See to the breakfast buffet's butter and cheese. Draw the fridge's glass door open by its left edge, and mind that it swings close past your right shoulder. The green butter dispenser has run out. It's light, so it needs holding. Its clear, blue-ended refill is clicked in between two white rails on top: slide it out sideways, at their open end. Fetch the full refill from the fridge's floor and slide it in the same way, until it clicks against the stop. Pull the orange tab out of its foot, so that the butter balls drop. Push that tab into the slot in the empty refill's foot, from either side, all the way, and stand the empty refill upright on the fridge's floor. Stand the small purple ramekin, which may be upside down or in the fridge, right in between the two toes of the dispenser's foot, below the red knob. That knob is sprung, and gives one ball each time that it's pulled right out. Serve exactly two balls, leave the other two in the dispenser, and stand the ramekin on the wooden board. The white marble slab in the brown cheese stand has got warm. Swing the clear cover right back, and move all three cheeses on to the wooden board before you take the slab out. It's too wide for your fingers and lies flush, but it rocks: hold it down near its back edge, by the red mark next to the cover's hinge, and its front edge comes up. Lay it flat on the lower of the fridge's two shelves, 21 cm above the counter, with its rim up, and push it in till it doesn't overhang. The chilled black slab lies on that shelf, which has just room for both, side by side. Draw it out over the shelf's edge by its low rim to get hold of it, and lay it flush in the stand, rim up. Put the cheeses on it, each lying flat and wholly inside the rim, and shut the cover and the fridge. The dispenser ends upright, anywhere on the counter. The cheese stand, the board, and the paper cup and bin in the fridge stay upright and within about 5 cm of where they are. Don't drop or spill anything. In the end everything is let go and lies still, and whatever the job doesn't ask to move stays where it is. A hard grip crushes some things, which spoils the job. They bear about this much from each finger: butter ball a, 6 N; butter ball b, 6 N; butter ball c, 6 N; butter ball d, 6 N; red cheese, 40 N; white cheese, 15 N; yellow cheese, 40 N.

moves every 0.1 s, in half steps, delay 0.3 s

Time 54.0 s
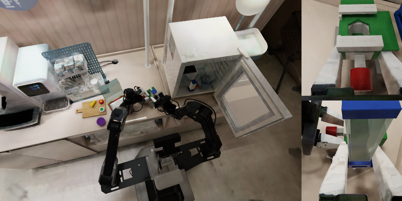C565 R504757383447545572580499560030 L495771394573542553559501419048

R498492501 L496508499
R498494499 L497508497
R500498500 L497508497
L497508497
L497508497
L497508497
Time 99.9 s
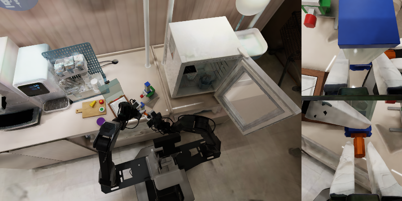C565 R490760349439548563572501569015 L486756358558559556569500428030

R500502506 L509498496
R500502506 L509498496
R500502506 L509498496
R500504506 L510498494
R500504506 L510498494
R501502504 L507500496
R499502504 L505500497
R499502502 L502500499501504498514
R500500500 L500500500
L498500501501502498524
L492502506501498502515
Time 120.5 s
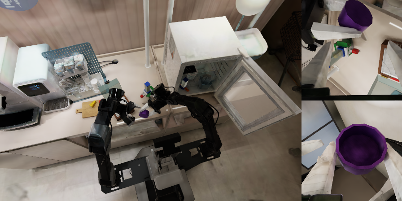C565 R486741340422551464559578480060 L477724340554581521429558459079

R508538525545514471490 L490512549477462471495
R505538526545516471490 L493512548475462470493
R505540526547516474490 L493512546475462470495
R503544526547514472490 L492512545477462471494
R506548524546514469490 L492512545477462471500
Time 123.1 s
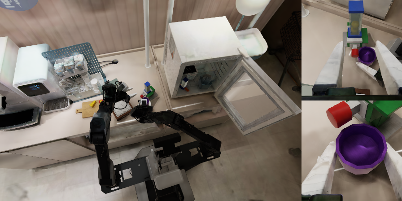C565 R488777384502546589600499498060 L472732380571542556562500422046

R495512534
R499516518
R502520509
R509518505
R512508508
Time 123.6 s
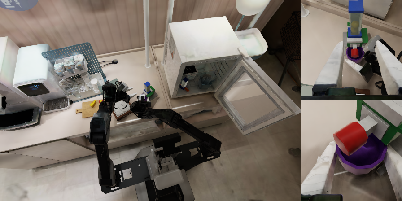C565 R486780393502545589600500498060 L472733380571542556562500422046

R512502508
R509502505
R504502501
hold
hold
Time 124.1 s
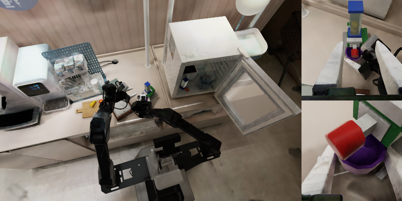C565 R487782395502545589600500498060 L472733380571542556562500422046

R504502501500500500514
R502502501500500500507
hold
hold
hold
hold
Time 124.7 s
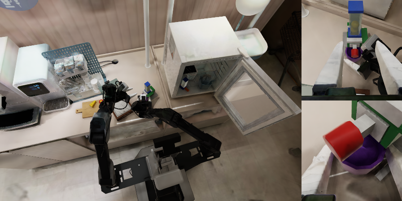C565 R487782395502545589600500498068 L472733380571542556562500422046

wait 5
R502498494
R501496488
R499488473500500500509 L501512502
R496482462500500500509 L503526503502500499500
R493472442500496500505 L507560504503502497500
R496468432 L509592505501502496500
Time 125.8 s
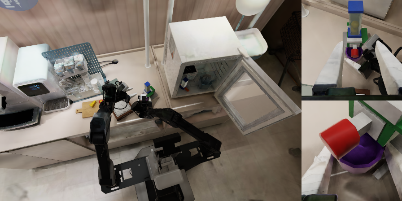C565 R488782394503545589600499497069 L472732380571542557562500422046

R525450447496478501500 L511616505497502495500
R551434464491458502500 L511620505500502494500
R566416493497450503488 L512606503502500494500
R567410512501446504488 L508592500499500496500
R558414522505448505486 L506560500
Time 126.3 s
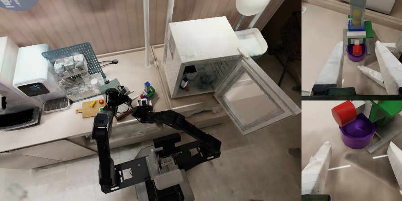C565 R489775382493548588600499508075 L474748383572537558562502422046

R546420527505450504492 L503538503
R527436530507458504495 L502520501
R513448537511468505500 L502506501
R502472523507484504500
R504492509
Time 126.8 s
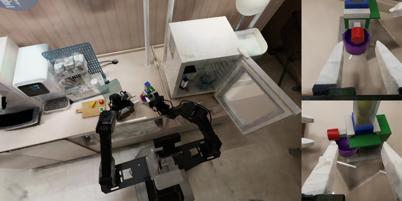C565 R499756385453546575585500553057 L475764383573535558562500421046

hold
hold
hold
hold
hold
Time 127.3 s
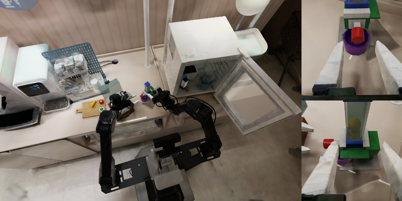C565 R501751390445543572579500561056 L475764383574535558562501421046

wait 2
R493504504 L505504504502500499500
R489508509 L510506507
R479514523 L523516515
R472524532 L530518525
R468530539 L538522529500498500500
R467532543 L539524530
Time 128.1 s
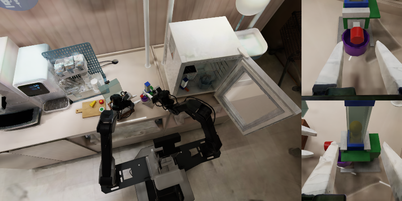C565 R499751391444542572579500561056 L477765384574534558562500421046

R480522534 L528516518
R492514521 L514508508
R499506510501500498460 L503500505500500500462
R502500509502500501460 L499498502500500500462
R503502505500500500470 L500498500500500500476
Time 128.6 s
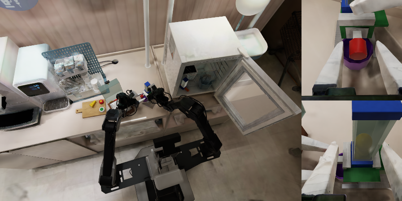C565 R491757398444542571579500562056 L484770389573534559562500422046

R501506502498500499483 L500500500500500500487
R502506501499500498483 L500498500502500501487
R501504502500500500483 L500498500500500500487
R502504501
R502506501
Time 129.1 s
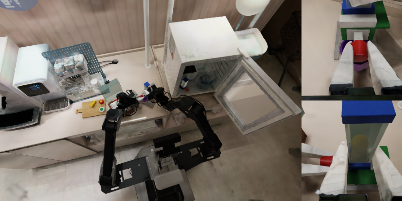C565 R491756399444542571578500562030 L484770390573534559562500422022

R502506501
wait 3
L495502496
L490502493
L478502483
L468502474
L461502468
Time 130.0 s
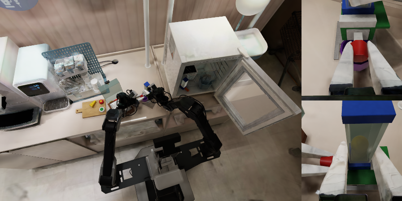C565 R491756399443541571578500562030 L484770390573534559563500422022

L461502468
L468502474
L474502480
L485502487
R503500503 L490502493
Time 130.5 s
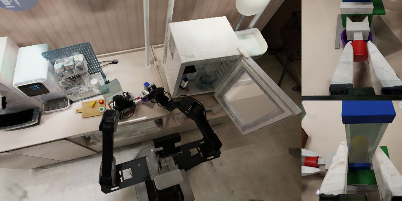C565 R491756398443541571578501563030 L479770385573534559563500422022

R505500505 L503502503
R505500505 L513502512
R505500505 L525500522
R505500505 L530500525
R505500505 L532500526
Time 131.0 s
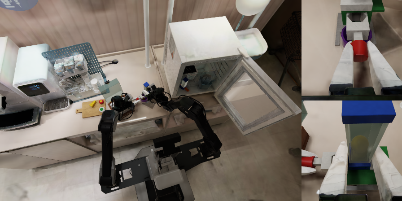C565 R490756398442541571578501563030 L477770384573534559563500422022

R505500505 L532498526
R505500505 L520498516
L509500507
hold
hold
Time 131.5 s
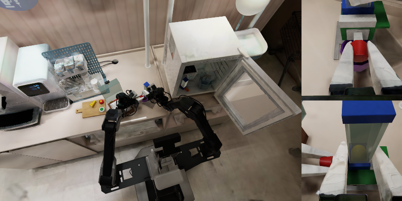C565 R491756399443541571578500562030 L484770390573535559563500422022

L490500491
L476500481
L466502472
L462502466
L461502468
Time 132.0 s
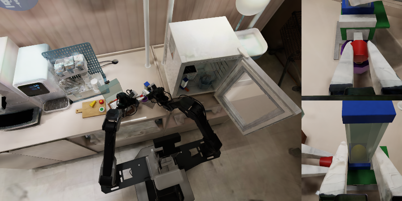C565 R491756399443541572578500562030 L484770390573534559563500422022

L463502469
L477502479
L487502488
R505500504 L497502497
R505500504 L500502500
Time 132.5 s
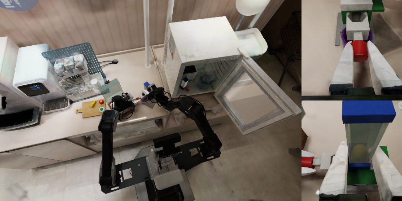C565 R491756398443541571578500563030 L477770384573534559563500422022

R505500504 L513502512
R505500504 L525500522
R505500504 L532500526
R505500504 L532498526
R505500504 L525498522
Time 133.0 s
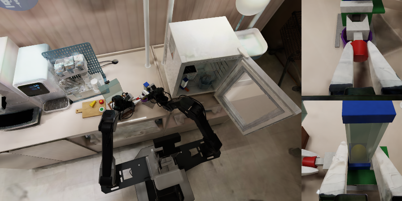C565 R490756398442541571578501563030 L478770385573534559563500422022

R505500504 L519500516
L510500509
L505500504
R497500497
R495500496
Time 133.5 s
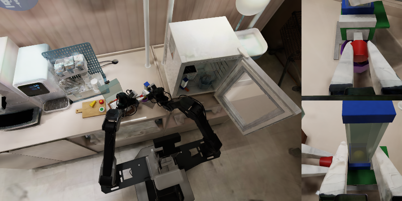C565 R491756399444541572579500562030 L484770390573534559563500422022

R495500495
R497500497
R497500497
R497500497
R497500497
R497500497
R497500497
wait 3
R499500498499498498527 L500502500500500500524
R499500498499498498527 L500500500500500500524
R498496501502500501520 L500500500502498501518
R497488503 L495498503
R510484488 L482492491
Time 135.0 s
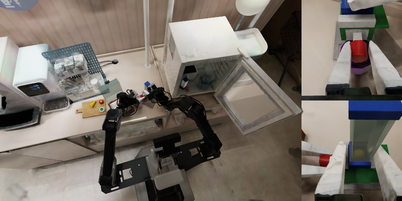C565 R492757399444543571578499562044 L485770390573534559562500422035

R522478475 L470486479
R544466454 L471490477495484505510
R556452441501502502500 L475496485492468508510
R581456431501506502500 L501510488487458511519
R599464428501510502500 L522520487484454512515
